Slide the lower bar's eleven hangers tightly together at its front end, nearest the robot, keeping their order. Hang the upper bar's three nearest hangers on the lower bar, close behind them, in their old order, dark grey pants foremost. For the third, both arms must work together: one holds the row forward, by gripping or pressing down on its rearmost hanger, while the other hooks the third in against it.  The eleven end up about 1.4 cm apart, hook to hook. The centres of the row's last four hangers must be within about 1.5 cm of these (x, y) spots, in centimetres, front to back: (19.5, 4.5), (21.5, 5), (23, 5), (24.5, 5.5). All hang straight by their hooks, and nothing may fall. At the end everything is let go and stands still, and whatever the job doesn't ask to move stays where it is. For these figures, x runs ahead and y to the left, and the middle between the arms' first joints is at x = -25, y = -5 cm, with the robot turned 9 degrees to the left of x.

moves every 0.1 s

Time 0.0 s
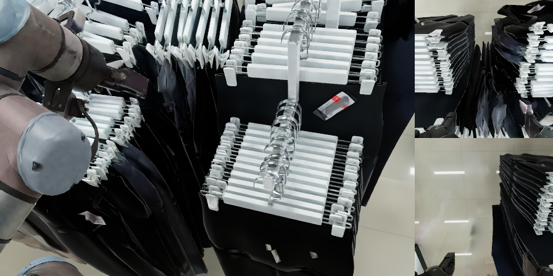C551 R586628329514588545406497535088 L440626381517588545406501534088

R493502505501500500483
R485504511501500499483
R469508522502500499483
R456511531503500498490
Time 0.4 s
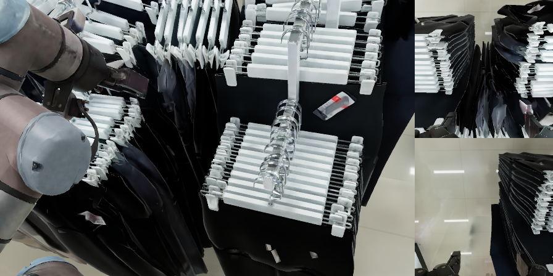C551 R583629332514588545406497535073 L440626381517588545406501534088

R441514543505499497500
R429517551506499497500
R420519557507499497500
R415521560507499497500
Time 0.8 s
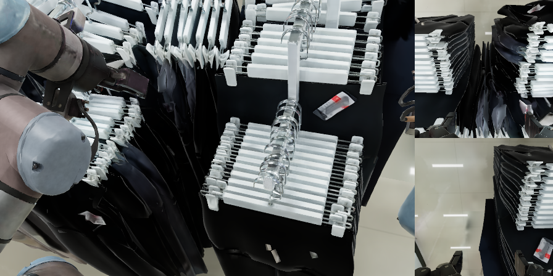C551 R567633343516586549406498534071 L440626381517588545406501534088

R412521561507499497500
R411522562507499497500
R410522562507500496500
R410522563508500496500
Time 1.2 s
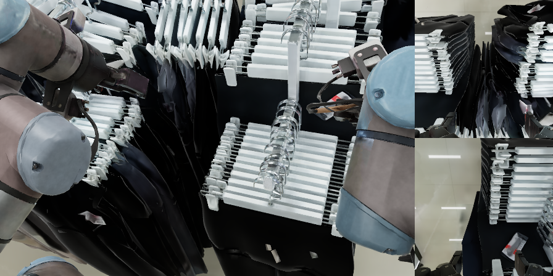C551 R547638358518582554406499533071 L440626381517588545406501534088

R411522561508500496500
R413521560508499497500
R423522554506499497500
R432522550505499498500
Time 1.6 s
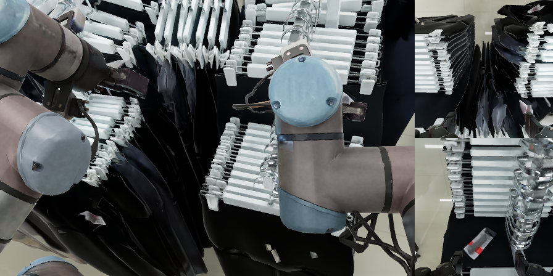C551 R526644373521578559406500533071 L440626381517588545406501534088

R448523541503500499500
R460523534
R474517523
R485512514
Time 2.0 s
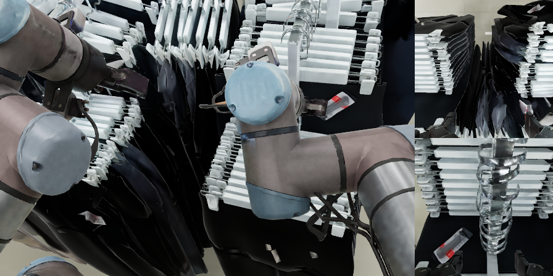C551 R516649381521577560406500533071 L440626381517588545406501534088

R492506508
R496503504
R498501502
hold
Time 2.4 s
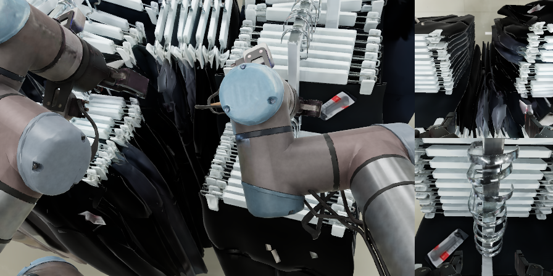C551 R514650382521577560406500533071 L440626381517588545406501534088

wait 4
R502506505
R504512511
R507521518
R509528523
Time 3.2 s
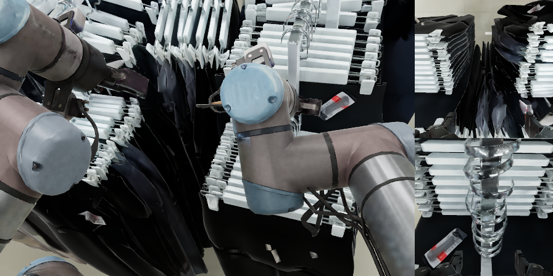C551 R515652385521577561406500533071 L440626381517588545406501534088

R509530524
R509530523
R507525519
R506521515
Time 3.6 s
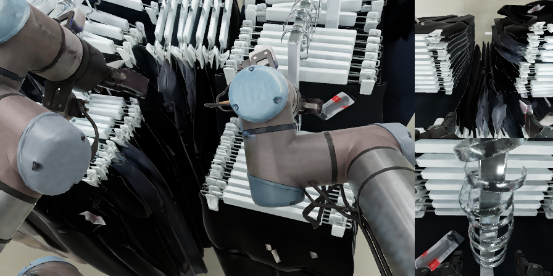C551 R517659390521577561406500533071 L440626381517588545406501534088

R504515509
R503510505
R502506502500499500474
R501504501500499500474
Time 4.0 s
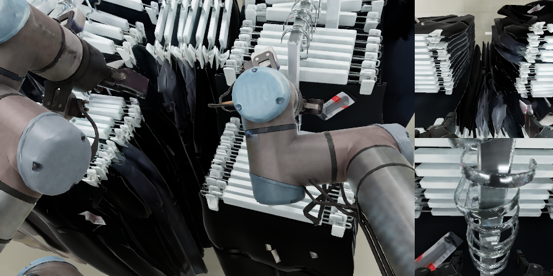C551 R518661392521577561406500533071 L440626381517588545406501534088

R501503500500500500474
R500502499
R500501499500500500487
R500501499500500500491
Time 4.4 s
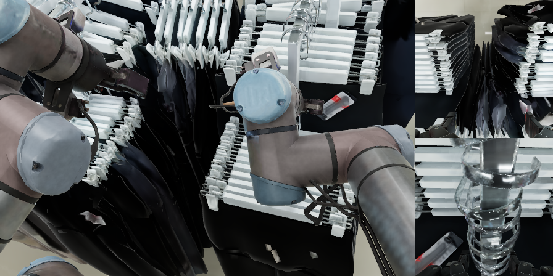C551 R518661393521576561406500533054 L440626381517588545406501534088

R500501499500500500491
R500501499499500500491
hold
hold
hold
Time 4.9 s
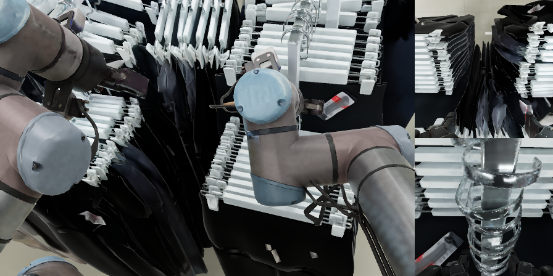C551 R518661393521576561406500533054 L440626381517588545406501534088

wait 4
R499499498
R498497497
R497496494
R496495491
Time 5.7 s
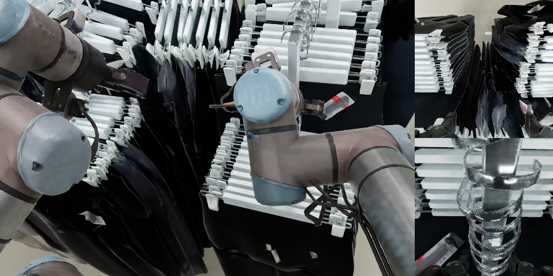C551 R518661392521577560406500533054 L440626381517588545406501534088

R494495487498500500490
R493495483
R492496479498500501490
R491497477497500501490
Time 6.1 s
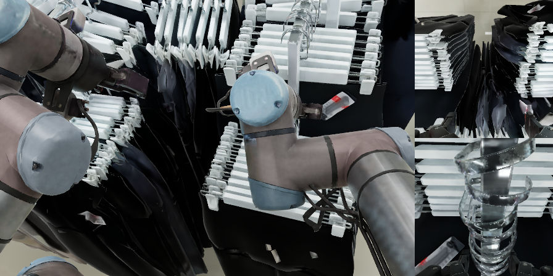C551 R516661388521578559406500533054 L440626381517588545406501534088

R491497475497500501490
R491497475497500501490
R491497475497500501490
R491498476497500501490
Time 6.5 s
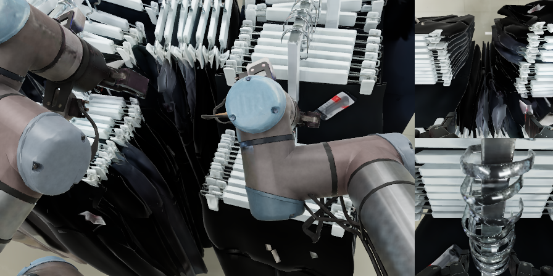C551 R514661383520580557406500533054 L440626381517588545406501534088

R492498478
R493498480498500501490
R494499482
R494499485498500501490
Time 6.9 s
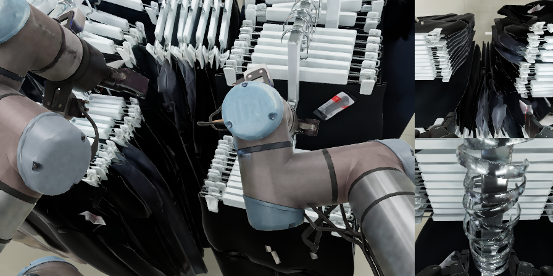C551 R513661378520581556406500533054 L440626381517588545406501534088

R495499487
R496498489
R496498492
R497498494
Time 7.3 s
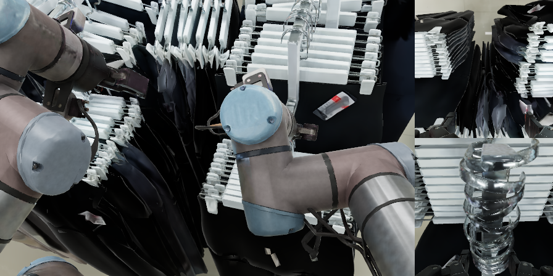C551 R512661375519582554406500533054 L440626381517588545406501534088

R498499496
R498499497
R499499498500500500517
R499499498500500500517
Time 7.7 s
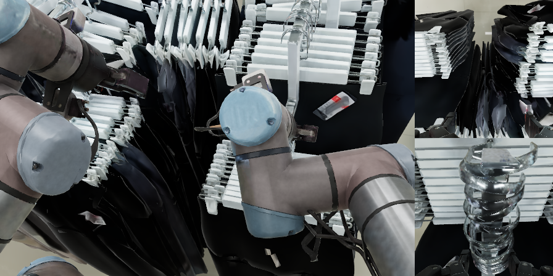C551 R512661375519582554406500533054 L440626381517588545406501534088

R499499499500500500517
R499499499500500500517
R499498499500500500509
R499498499
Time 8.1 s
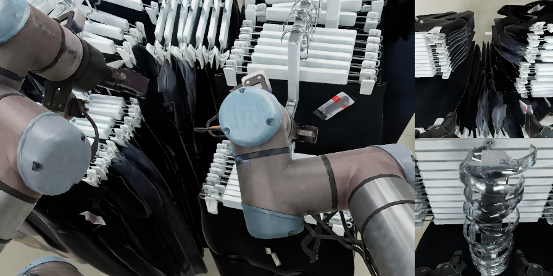C551 R512661375519582554406500533071 L440626381517588545406501534088

R500498499
hold
hold
hold
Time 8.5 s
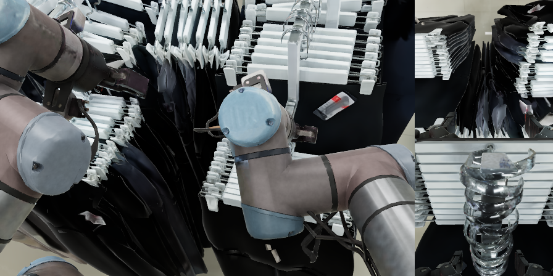C551 R512661374519582554406500533070 L440626381517588545406501534088

hold
R500488500
R499477499
R500455500
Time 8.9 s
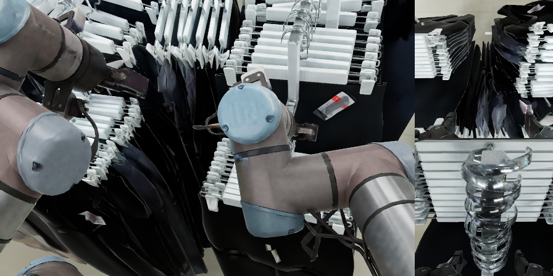C551 R512658374519582554406500533070 L440626381517588545406501534088

R500438502
R503424509
R505416515
R508412521
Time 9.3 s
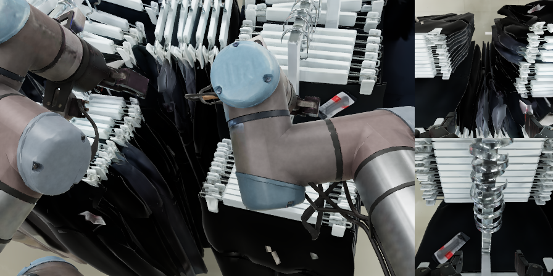C551 R512641376519582554406500533070 L440626381517588545406501534088

R509411525
R510420527
R510429529
R512449535
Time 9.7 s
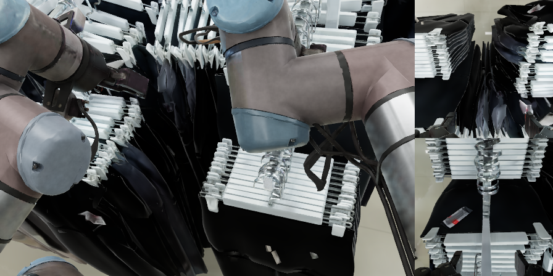C551 R514621383519582555406500533070 L440626381517588545406501534088

R515466542
R515482543
R515493542
R511499532
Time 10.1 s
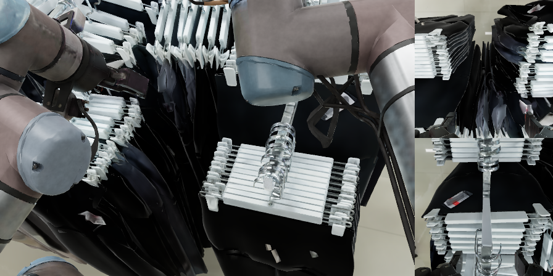C551 R518614392519582555406500533070 L440626381517588545406501534088

R507502521
R504502513
R502502507
R501502504
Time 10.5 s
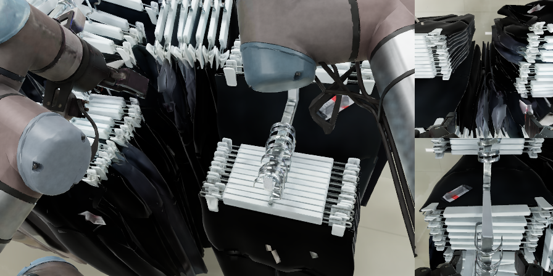C551 R519614396519582554406500533070 L440626381517588545406501534088

R500502502
R500502502
hold
hold
